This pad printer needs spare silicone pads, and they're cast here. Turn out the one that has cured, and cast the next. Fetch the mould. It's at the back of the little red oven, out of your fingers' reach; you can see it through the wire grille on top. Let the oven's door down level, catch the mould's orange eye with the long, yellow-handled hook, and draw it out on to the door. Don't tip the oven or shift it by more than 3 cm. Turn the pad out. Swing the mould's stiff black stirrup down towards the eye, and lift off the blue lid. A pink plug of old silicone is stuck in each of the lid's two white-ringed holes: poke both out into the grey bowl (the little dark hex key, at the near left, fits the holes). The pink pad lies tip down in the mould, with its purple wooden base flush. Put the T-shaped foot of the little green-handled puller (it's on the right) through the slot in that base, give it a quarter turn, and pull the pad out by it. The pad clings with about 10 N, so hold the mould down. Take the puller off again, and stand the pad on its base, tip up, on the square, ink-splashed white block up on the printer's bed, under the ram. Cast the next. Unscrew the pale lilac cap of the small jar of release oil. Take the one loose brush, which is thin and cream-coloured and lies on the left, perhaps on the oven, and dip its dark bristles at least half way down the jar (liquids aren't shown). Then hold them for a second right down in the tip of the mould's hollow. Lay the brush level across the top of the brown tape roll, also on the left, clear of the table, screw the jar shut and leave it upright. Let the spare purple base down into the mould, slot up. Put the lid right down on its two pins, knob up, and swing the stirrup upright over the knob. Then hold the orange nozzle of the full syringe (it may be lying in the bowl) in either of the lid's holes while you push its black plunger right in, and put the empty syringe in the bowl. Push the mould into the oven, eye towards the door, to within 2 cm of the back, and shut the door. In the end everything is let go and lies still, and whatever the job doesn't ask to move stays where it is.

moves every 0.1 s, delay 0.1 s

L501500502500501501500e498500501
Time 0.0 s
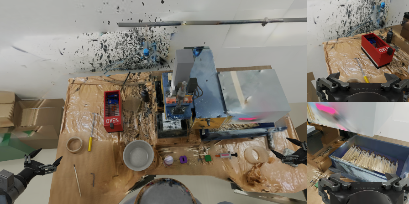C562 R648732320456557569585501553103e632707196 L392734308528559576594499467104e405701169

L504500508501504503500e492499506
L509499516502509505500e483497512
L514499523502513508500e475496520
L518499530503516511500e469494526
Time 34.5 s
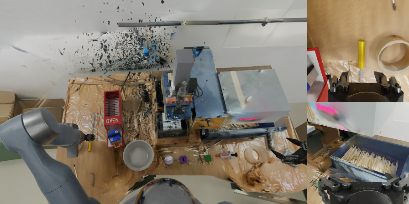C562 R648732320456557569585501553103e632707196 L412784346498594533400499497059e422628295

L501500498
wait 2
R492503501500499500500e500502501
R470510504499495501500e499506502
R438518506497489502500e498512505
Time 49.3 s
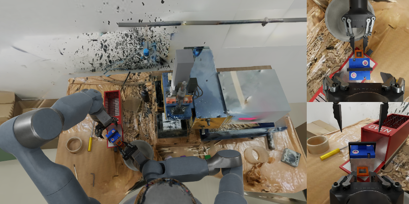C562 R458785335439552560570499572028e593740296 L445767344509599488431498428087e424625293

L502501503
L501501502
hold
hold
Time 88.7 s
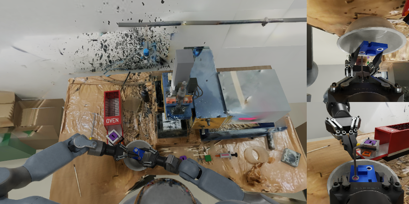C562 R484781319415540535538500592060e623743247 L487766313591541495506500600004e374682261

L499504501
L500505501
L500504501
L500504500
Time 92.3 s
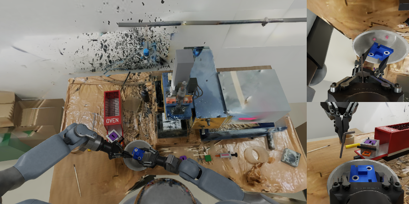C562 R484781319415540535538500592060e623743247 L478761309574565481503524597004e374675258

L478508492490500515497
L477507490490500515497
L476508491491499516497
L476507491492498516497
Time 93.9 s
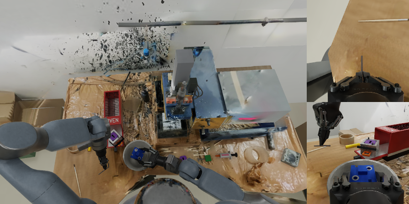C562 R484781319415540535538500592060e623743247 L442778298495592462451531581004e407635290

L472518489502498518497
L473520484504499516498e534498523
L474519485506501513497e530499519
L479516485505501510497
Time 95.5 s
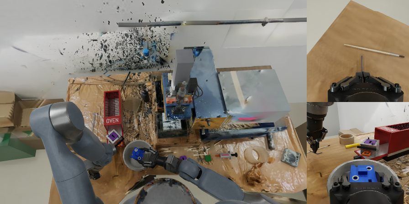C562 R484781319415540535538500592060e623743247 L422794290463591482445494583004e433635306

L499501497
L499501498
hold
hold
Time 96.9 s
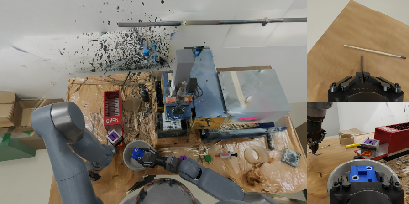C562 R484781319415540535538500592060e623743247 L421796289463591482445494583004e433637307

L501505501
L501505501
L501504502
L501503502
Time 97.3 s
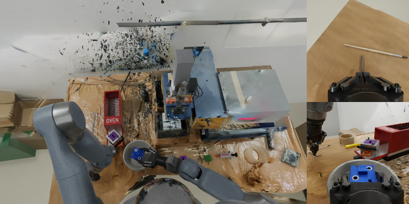C562 R484781319415540535538500592060e623743247 L421797289463591481445494583004e433639308

L501503502e495505501
L501504502e494505501
L501504502
L500503502
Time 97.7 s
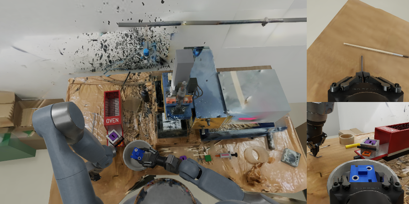C562 R484781319415540535538500592060e623743247 L421799289463591481444494583004e432640308

L500500500
hold
hold
hold
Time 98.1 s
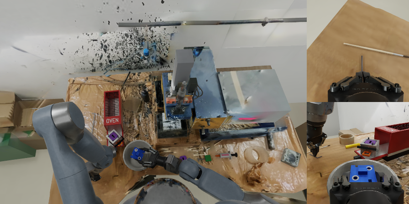C562 R484781319415540535538500592060e623743247 L421799289463591482445494583004e432641308

hold
L500499501500500500527
L500499501500500500527
L500499500500500500521
L500499500500500500506
L500487500
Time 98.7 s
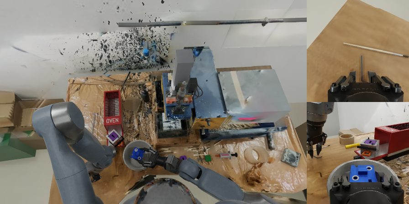C562 R484781319415540535538500592060e623743247 L421799289463591482445494583029e432638307

L500475500
L500470501
L500470500
L499482500
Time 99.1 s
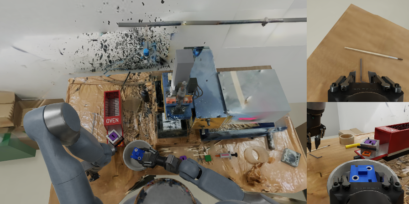C562 R484781319415540535538500592060e623743247 L421788289463591482445494583030e432631302

L499494499e506494498
L500499498e506499502
hold
hold
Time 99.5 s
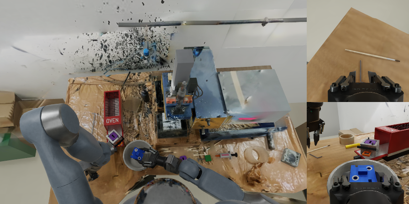C562 R484781319415540535538500592060e623743248 L421786289463591482445494583030e433627300

hold
R491490485501493499490
R483480470502486499490
R481478467503485499490
R484485470502487499490
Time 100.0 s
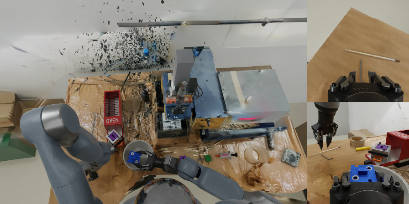C562 R478776310412541523524497597060e622742251 L421786289463591482444494583030e433627300

R486489474501490499490
R485496474500491499490
R483502470499491499490
R485505473499492499490
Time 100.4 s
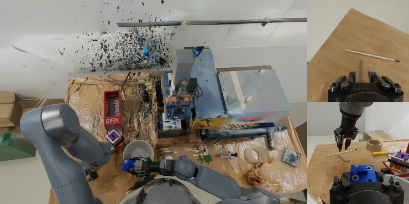C562 R471773299410542510510497599060e620744255 L421786289463591482444494583030e433627300

R486511475499493500490
R485518475499493500490
R486519476498494500490
R487520478499494500490
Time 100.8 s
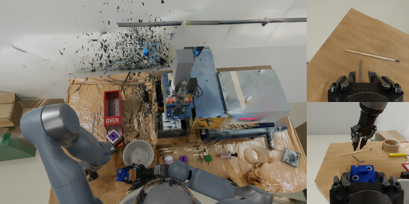C562 R464778289409541500500498600060e616747257 L421786289463591482445494583030e433627300

R487521478499494500490
R488521480499495500490
R493513488499497500490
R495511490499497499490
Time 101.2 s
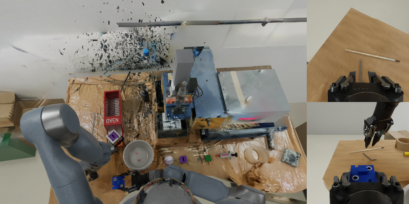C562 R459785282409541494493499600060e612750258 L421786289463591482445494583030e433627300

R494511490
R493511490500497500490
R495510492e496502504
R497509494499498500490
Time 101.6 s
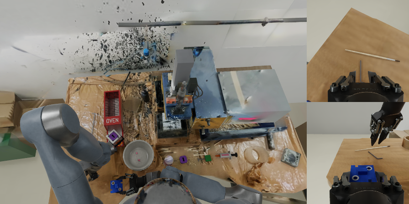C562 R457789278409541491489499599060e610751258 L421786289463591482445494583030e433627300

R497506495
R497506496
R497505495
R498506495500499500490
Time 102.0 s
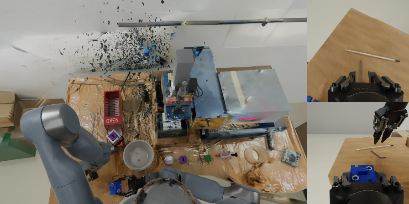C562 R455790277409541489488500599060e608752259 L421786289463591482445494583030e433627300

R498506494
R499505496
R500502498
hold
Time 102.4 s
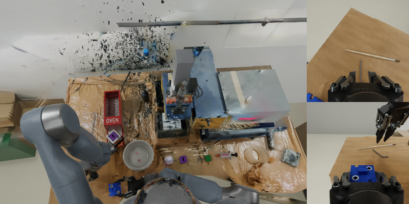C562 R455791276409540488487500599060e608752259 L421786289463591482445494583030e433627300

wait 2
R500504499
R500506499
R500507499
R500507500
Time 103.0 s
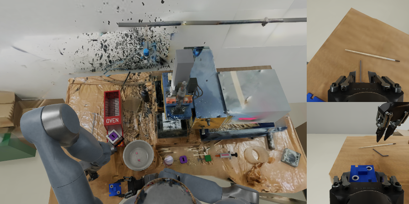C562 R455793276409540488487500599060e608753259 L421786289463591482445494583030e433627300

R500507500
R500507499
R500505499
R500504499
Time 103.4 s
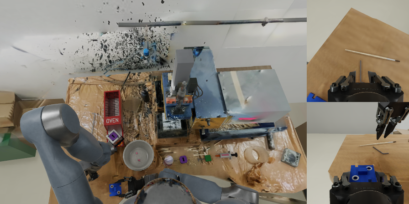C562 R455795276409540488487500599060e607753258 L421786289463591482445494583030e433627300

R500504499
R500504499
R500504499
R499504499
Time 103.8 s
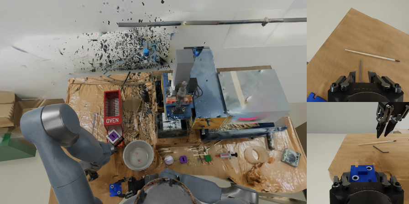C562 R455796276409540488487500599060e607753258 L421786289463591482445494583030e433627300

R500505499
R500500500
R500500500500500500490
hold
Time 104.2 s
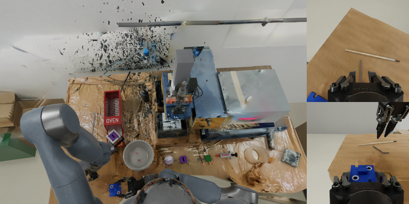C562 R454796276409540488487500599060e607753258 L421786289463591482445494583030e433627300

hold
hold
R500500500500500500521
R500500500500500500521
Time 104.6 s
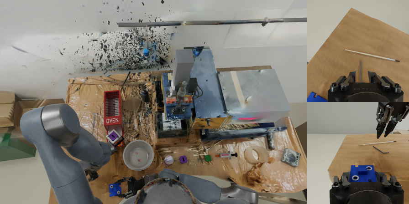C562 R454796276409540488487499599061e607753258 L421786289463591482445494583030e433627300

R500500500500500500518
R500500500500500500506
R501484500
R502468500
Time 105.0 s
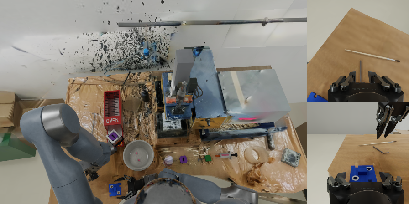C562 R455795275409540488487500599080e608752259 L421786289463591482445494583030e433627300

R505457502
R508457503
R510458503
R511459503
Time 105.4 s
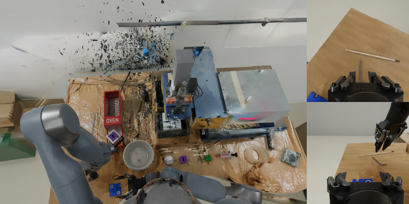C562 R457778276409540488487500599080e611750260 L421786289463591482445494583030e433627300

R507475501
R502491501
hold
hold
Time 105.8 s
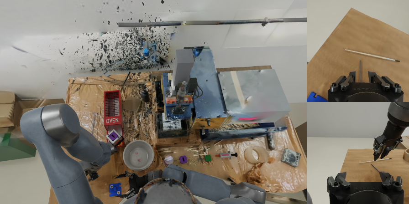C562 R459771276409539488487499599080e614748260 L421786289463591482445494583030e433627300

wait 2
R506503502e505497498
R522509506497500499500e516490491
R542515510495500498500e530480482
R562520514495499497500e541469476
R578518513496497497500e547457474
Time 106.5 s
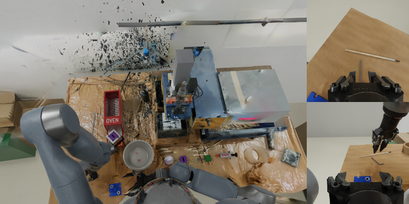C562 R475776278410540484485505599080e624739254 L421786289463591482445494583030e433627300

R590515512497496496500e548447474
R596509506499494495500e544440477
R595502501501491494500e537436483
R587496496502489493500e529438490
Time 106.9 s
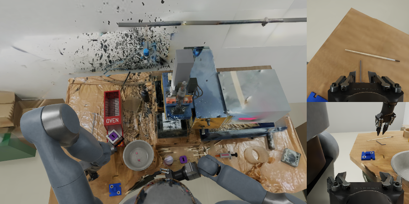C562 R513778279414544473475509596080e640717245 L421786289463591482445494583030e433627300

R574493495503489493500e520445495
R555492495502490495500e513457498
R533494497501494497500e506474500
R513499499e502489500
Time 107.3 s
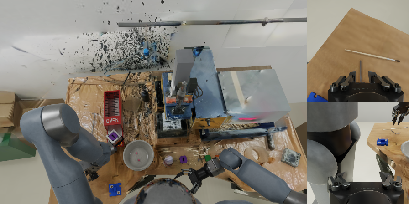C562 R536775277422551464462508592080e647700243 L421786289463591482445494583030e433627300

R503500499
hold
hold
hold
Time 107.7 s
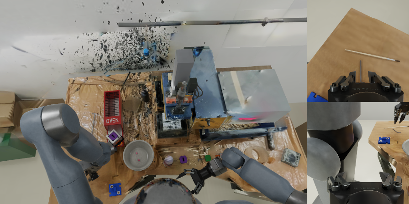C562 R537775277422551463462508592080e648697244 L421786289463591482445494583030e433627300

R517516525504504493500e500498502
R561542582512513478500e501492507
R603550628519520468500e502487510
R571525586513514480500e501491507
R547509552507510488500e501494503
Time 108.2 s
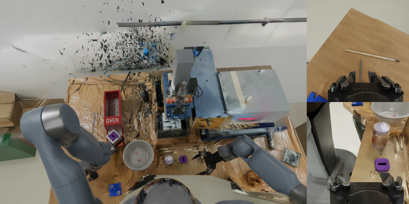C562 R566789311439578489482500598080e648695246 L421786289463591482445494583030e433627300

R524506524503505494500e500498502
R512501513502502498500
hold
hold
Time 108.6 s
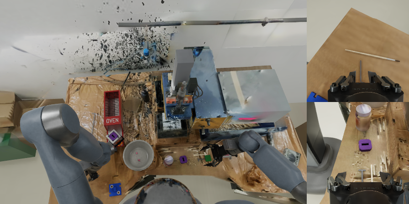C562 R573790316443582493486499599080e648693247 L421786289463591482445494583030e433627300

hold
R500503500500500500460
R500505500500501500460
R500506499500501500460
